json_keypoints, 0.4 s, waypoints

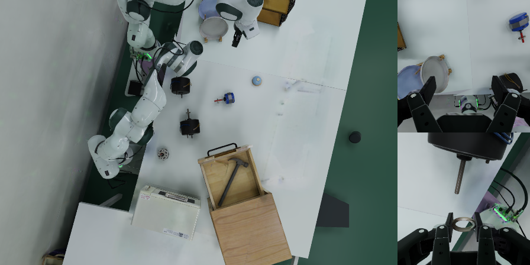R 272 266 145, -31 6 -95, -85 -45 26, 32. L 554 395 366, -5 2 -100, -6 -100 -1, 87. Camera 503 -193 1554, -1 5 -100, 97 25 0
{"right": {"points": [309.9, 259.3, 259.1, 294.4, 278.0, 138.7, 250.1, 254.4, 152.0]}, "left": {"points": [560.1, 392.7, 486.3, 551.2, 341.4, 365.7, 557.8, 448.1, 367.2]}}

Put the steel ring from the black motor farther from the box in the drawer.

{"right": {"points": [329.1, 115.1, 340.7, 309.1, 152.6, 228.0, 297.2, 136.2, 226.5]}, "left": {"points": [560.1, 392.7, 486.3, 551.1, 341.0, 365.7, 557.8, 448.4, 367.2]}}
